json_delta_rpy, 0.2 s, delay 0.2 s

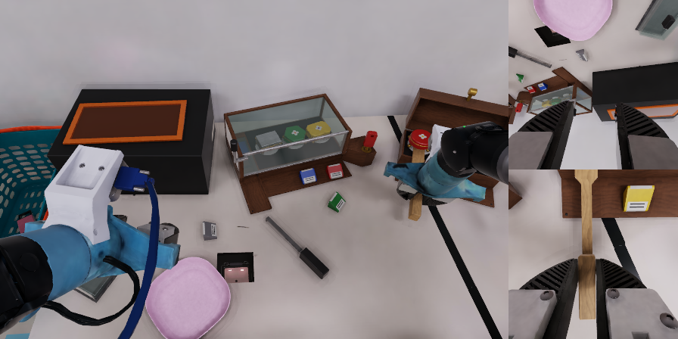R 348 -339 196, 31 -14 -94, -41 -91 0, 18. L 209 150 365, 62 -17 -77, 26 97 0, 48. Camera -15 15 752, 63 -4 -77, -6 -100 0

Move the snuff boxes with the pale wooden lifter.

{"right": {"position": {"x": -6.5, "y": 2.8, "z": 3.7}, "grip": 0.00}}
